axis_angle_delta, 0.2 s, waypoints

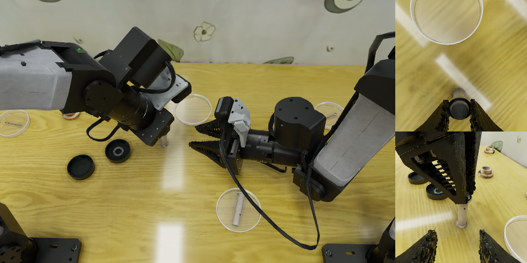R 215 8 70, 27 94 -22, 96 -28 0, 37. L 240 82 66, 30 -28 -91, -68 -74 0, 20. Camera -86 1 564, 54 2 -84, 2 -100 0

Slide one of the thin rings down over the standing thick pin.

right position: -0.3 -0.2 -0.1; rotation: -0.61 0.49 0.62 1.2; gripper: 3.7
left position: -0.6 0.7 -2.5; rotation: 0.72 0.70 0.00 2.1; gripper: 0.0
